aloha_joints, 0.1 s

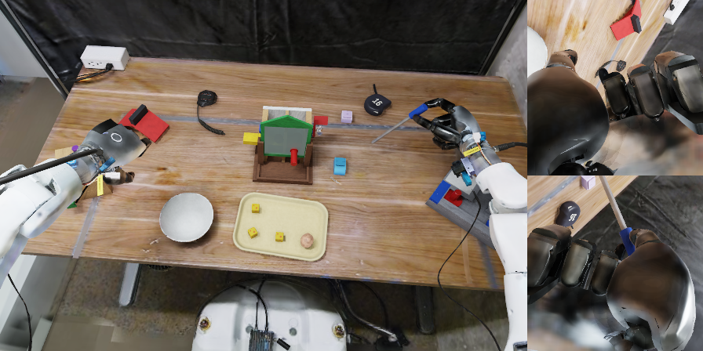R joints -56 -35 10 -92 11 -4 15, 645 -334 212, 52 84 -14, -81 54 22, 14, tips 7 -146 239, 6 -168 240, 13 -139 144, 30 -147 140, 45 -146 122. L joints 81 45 -31 -140 51 -22 -52, 453 317 239, 29 21 -93, 95 -19 26, 35, tips -41 136 239, -41 180 239, -17 145 149, 0 151 138, 18 158 128. Camera 38 19 900, 52 2 -86, 4 -100 0
[1.419, 0.787, -0.538, -2.440, 0.890, -0.381, -0.904, 0.37, -0.041, 0.136, 0.239, -0.041, 0.180, 0.239, -0.017, 0.145, 0.149, 0.000, 0.151, 0.138, 0.018, 0.158, 0.128, -0.975, -0.609, 0.167, -1.603, 0.198, -0.071, 0.258, 0.14, 0.007, -0.146, 0.239, 0.006, -0.168, 0.240, 0.013, -0.139, 0.144, 0.030, -0.147, 0.140, 0.045, -0.146, 0.122]

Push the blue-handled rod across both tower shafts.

[1.419, 0.787, -0.538, -2.440, 0.890, -0.381, -0.904, 0.40, -0.041, 0.137, 0.239, -0.041, 0.180, 0.239, -0.017, 0.145, 0.149, 0.000, 0.151, 0.138, 0.018, 0.158, 0.128, -1.005, -0.543, 0.196, -1.679, 0.282, -0.208, 0.217, 0.00, 0.007, -0.146, 0.239, 0.006, -0.168, 0.240, 0.013, -0.139, 0.144, 0.030, -0.147, 0.139, 0.045, -0.146, 0.122]
